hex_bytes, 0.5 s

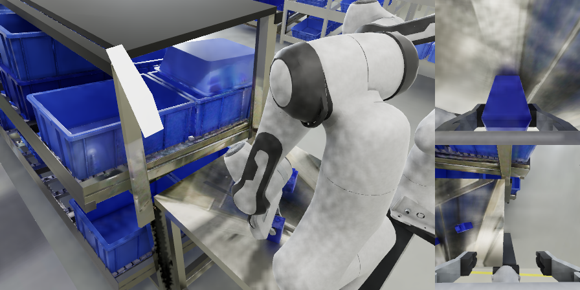R 433 526 998, 1 100 0, 72 0 69, 78. L 174 783 619, 46 87 -19, 38 0 92, 46. Camera 843, 0 61 79, 100 0 0

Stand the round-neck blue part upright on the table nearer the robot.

80080080080080080000074A8006C97FA7FE803FF1
